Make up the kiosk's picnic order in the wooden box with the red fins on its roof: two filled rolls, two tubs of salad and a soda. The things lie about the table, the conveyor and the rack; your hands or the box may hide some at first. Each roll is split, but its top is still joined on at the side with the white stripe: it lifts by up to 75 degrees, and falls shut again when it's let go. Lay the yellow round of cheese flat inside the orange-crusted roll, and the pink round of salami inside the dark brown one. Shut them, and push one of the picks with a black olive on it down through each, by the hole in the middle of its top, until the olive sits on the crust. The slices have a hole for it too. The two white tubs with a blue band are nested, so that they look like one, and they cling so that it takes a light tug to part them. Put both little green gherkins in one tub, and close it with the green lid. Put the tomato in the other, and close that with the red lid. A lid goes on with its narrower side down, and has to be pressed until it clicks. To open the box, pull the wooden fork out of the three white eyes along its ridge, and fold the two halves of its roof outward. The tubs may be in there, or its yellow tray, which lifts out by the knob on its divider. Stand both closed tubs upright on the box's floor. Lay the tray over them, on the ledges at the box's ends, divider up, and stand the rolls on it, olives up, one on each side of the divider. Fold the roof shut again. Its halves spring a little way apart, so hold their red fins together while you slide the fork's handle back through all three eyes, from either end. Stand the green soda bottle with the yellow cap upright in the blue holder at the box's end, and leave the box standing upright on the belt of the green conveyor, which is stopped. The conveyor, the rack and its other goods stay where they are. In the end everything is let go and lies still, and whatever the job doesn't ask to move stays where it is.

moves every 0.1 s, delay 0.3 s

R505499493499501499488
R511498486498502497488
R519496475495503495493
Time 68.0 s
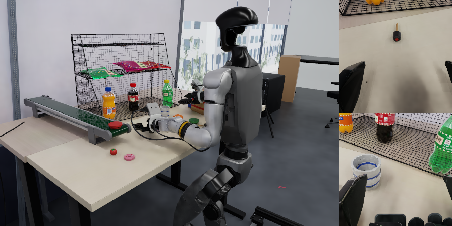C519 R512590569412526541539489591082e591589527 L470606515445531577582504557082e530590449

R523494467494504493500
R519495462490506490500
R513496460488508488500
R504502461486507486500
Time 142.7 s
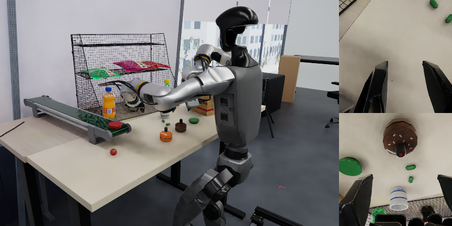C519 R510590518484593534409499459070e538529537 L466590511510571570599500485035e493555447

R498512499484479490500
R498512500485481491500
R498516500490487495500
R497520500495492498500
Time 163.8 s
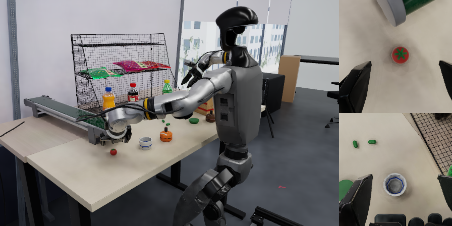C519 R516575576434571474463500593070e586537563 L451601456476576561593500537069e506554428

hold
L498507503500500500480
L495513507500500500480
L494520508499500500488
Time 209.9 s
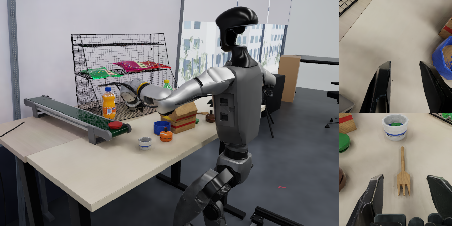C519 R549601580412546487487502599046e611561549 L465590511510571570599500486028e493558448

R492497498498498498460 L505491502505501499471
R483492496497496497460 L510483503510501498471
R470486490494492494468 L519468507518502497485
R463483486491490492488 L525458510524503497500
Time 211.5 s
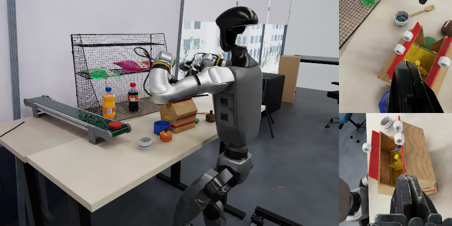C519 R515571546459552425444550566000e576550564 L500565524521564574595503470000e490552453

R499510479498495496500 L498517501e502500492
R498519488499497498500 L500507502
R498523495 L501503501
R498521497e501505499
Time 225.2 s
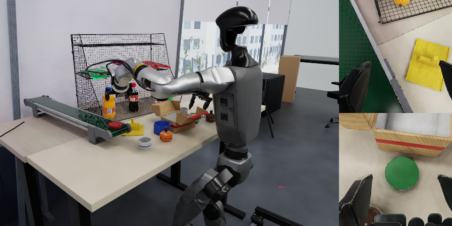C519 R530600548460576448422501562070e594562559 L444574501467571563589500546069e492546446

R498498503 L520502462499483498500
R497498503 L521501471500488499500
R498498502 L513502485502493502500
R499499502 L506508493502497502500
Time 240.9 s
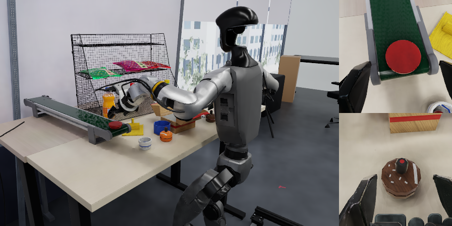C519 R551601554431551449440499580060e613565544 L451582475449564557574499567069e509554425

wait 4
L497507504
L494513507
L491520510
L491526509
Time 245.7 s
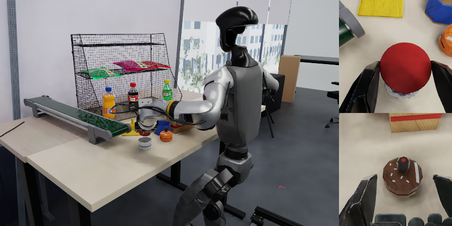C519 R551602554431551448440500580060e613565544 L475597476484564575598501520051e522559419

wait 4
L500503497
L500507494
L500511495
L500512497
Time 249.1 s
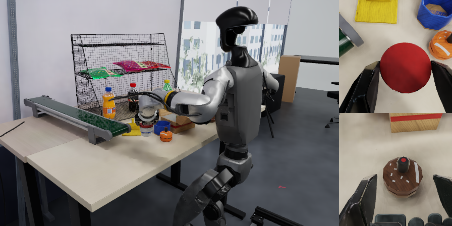C519 R551602554431551448440500580060e613565544 L477589479490567573599498515051e518554420

L537492546500533497490
L536494543500533497490
L535499540498531496490
L534504538495530496490
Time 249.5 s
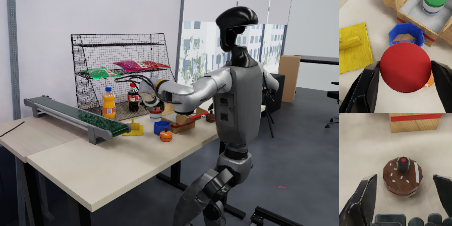C519 R551602554431551448440500580060e613565544 L488580500518565574596503473051e505551429

L528502535495525499490
L522501531496521500490
L516510523496515500490
L510516518498511501490
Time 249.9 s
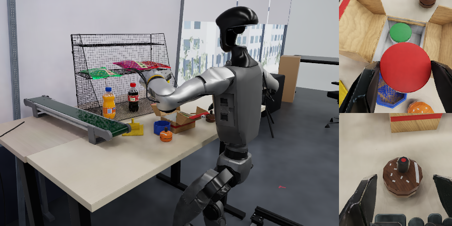C519 R551602554431551448440500580060e613565544 L499577514544562565581502442051e495554442

L504523509499506501490
L500524505500502502490
L498515502
L499504503
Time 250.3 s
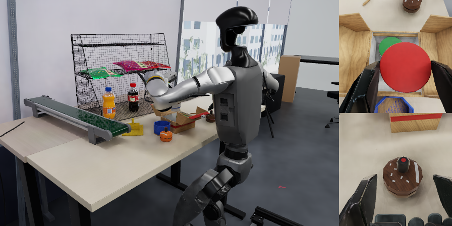C519 R551602554431551448440500580060e613565544 L505581522556564553569498428051e491557455

L499497503
L499496503
L500496503
L500496502
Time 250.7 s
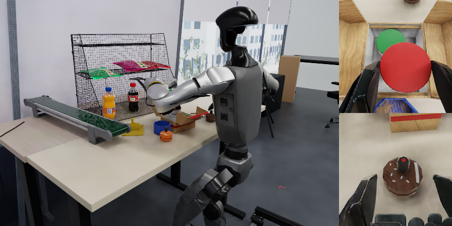C519 R551602554431551448440500580060e613565544 L505587522556565552569498428051e492560455

L500497502
L500497501
L500498501
hold
hold
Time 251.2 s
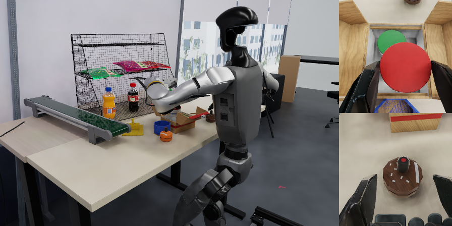C519 R551602554431551448440500580060e613565544 L505587523556565552569499427051e492560455

L500504502
L500509504
L499515504
L499518501
L499519499
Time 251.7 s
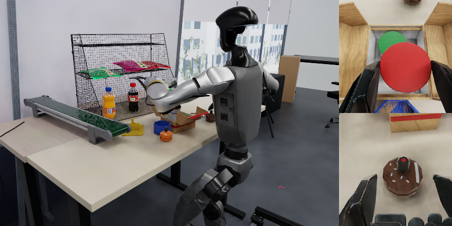C519 R551602554431551448440500580060e613565544 L505587524556564552568500427051e492560456

L499519499
L499519500
L499519500
L500518499
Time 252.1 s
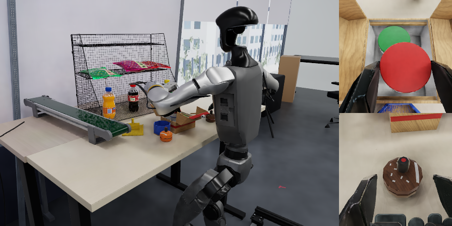C519 R551602554431551448440500580060e613565544 L505592524556565552569500427051e493562457

L500518499
L500516499
L500515499
L500510499
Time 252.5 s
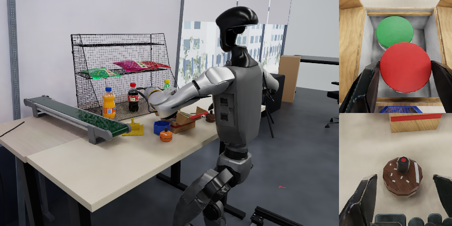C519 R551602554431551448440500580060e613565544 L505598524556565552569500427051e494565457

L500506499
L500503499
L501502498
L502502499
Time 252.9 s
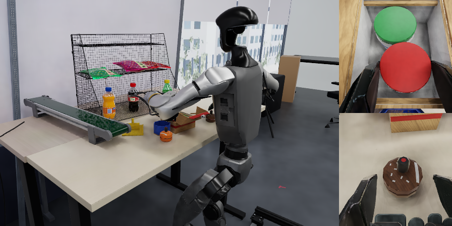C519 R551602554431551448440500580060e613565544 L505602524555565552569500427051e495567457

L502502499
L501502499
hold
hold
hold
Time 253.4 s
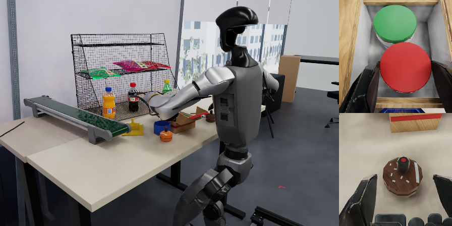C519 R551602554431551448440500580060e613565544 L505602524555565552569500427051e495567457

hold
L500500500500500500514
L500500500500500500510
L500500500500500500507
hold
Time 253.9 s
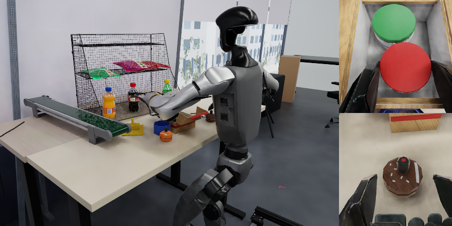C519 R551602554431551448440500580060e613565544 L505602524556565552569500427051e495567457

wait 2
L500490500
L500479500
L499465500
L498457500
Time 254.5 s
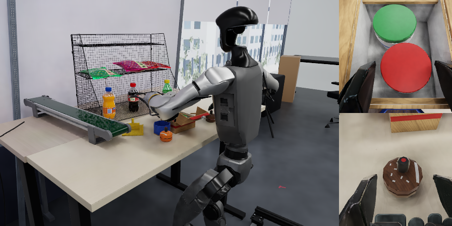C519 R551602554431551448440500580060e613565544 L505602524555565552569500427060e494566457

L491463498500495499500
L485470497500491498500
L473484495501485498500
L464492495501480499500
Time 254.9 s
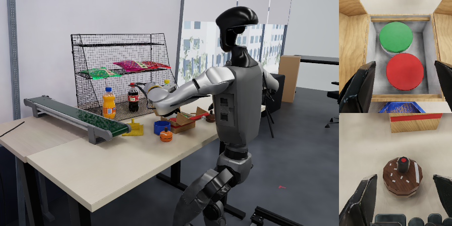C519 R551602554431551448440500580060e613565544 L504591524555565552569500428060e493562456

L454499494501474500500
L448501492501469500500
L445502491501466500500
L444501491502466500500
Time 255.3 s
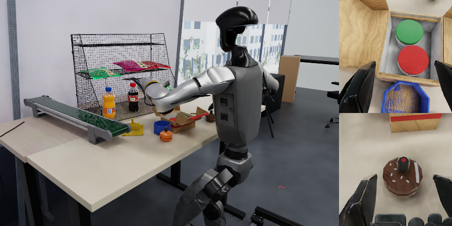C519 R551602554431551448440500580060e613565544 L495587522545565561581499441060e492559452

L444501492502467500500
L444501491501468500500
L450502491501473500500
L456504490501477500500
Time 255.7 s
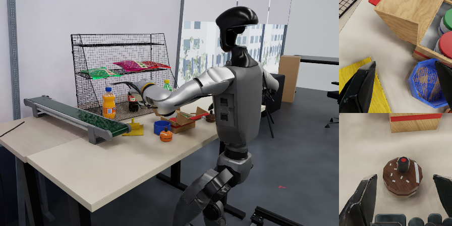C519 R551602554431551448440500580060e613565544 L475589519515564575598500480060e494559448

L470511493501485500500
L481518495500491500500
L489513497500496501500
L493505497
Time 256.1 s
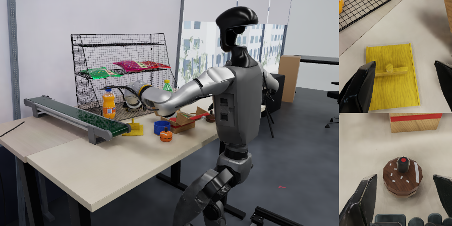C519 R551602554431551448440500580060e613565544 L461591516496564577600499506060e494560448

L496500498
L498500499
L498500498
L498499498
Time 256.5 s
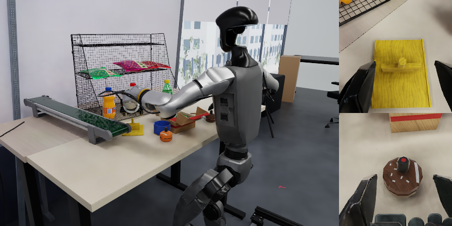C519 R551602554431551448440500580060e613565544 L458595516492564577599499511060e494562449

L498499499
L498499499
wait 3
L499506504500499500478
L499512508500499500478
L499518511500499500488
L499521511
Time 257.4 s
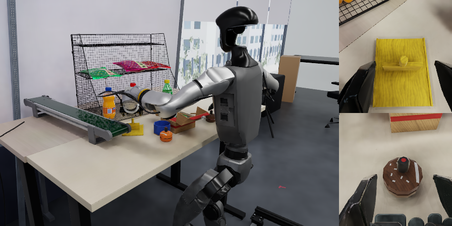C519 R551602554431551448440500580060e613565544 L458595515492564576599499512055e494562450

L498518509
L499515508
L500509505
L501504503
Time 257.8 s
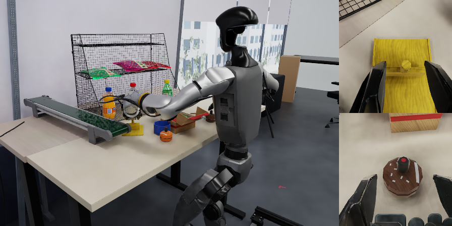C519 R551602554431551448440500580060e613565544 L457602519491564577599499513038e495565453

L501501502
L502500502
L502500502
L503501502
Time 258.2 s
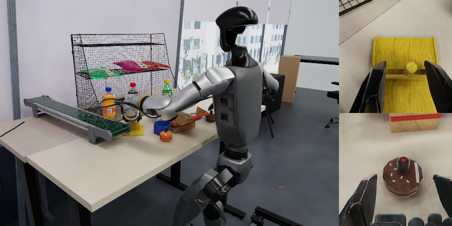C519 R551602554431551448440500580060e613565544 L457604519490564576599499513038e495566455

L502500502
L502500502
hold
hold
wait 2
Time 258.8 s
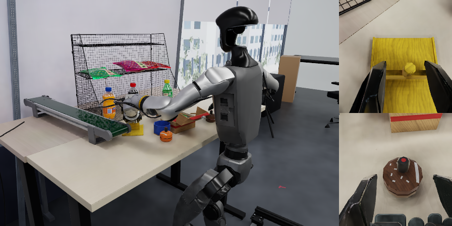C519 R551602554431551448440500580060e613565544 L457604520491564576599499513038e495566455

L500500500500500500461
L500500500500500500461
L500500500500500500476
L500500500500500500491
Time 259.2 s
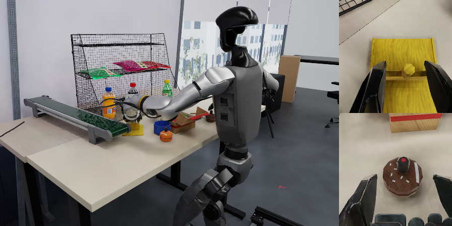C519 R551602554431551448440500580060e613565544 L457604520491564576599500512031e495566455

L500500499500500500491
L500500500500500500491
L500490500
L499480499
L502463503500502500491
L503451506501503500491
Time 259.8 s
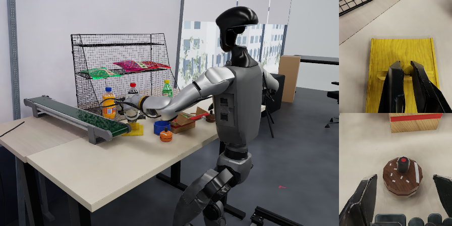C519 R551602554431551448440500580060e613565544 L457604520491564576599500512010e494566455

L510448516501508499491
L516449523500512498491
L523461523499517498491
L527473519498519498491
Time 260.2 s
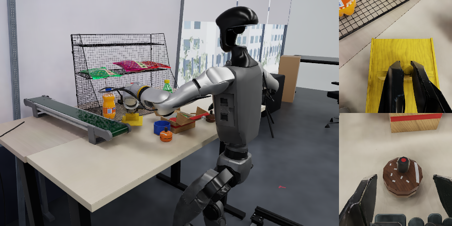C519 R551602554431551448440500580060e613565544 L457590522492564577600502509010e492560455

L536486516498523498491
L544490515499527499491
L552496511499530500491
L558499508500532500491
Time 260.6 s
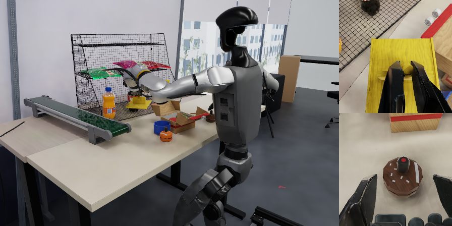C519 R551602554431551448440500580060e613565544 L466576531509563577599501487010e489552461

L563501502500531500491
L565501497501529500491
L560503491501523500491
L554506488500518499491
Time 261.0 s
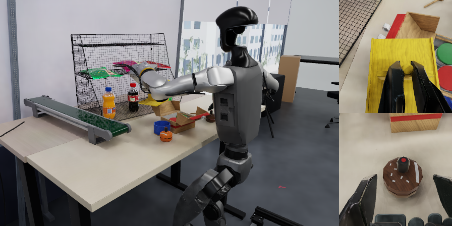C519 R551602554431551448440500580060e613565544 L487575535539564566586500449010e489552465

L540512489500512499491
L529519492500508499491
L515524496501504499491
L506525499
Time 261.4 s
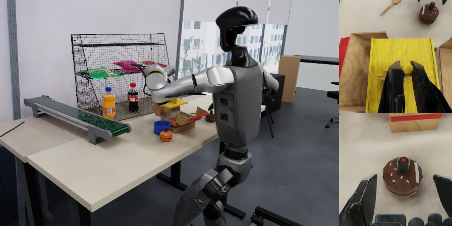C519 R551602554431551448440500580060e613565544 L504576532553564556572500431010e490554464

L500516501
L498506502
L498500502
hold
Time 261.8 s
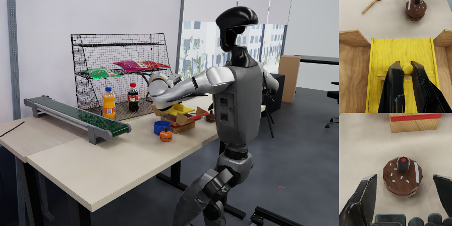C519 R551602554431551448440500580060e613565544 L510584530557563553568499427010e491559462

hold
hold
L499505501
L499510500
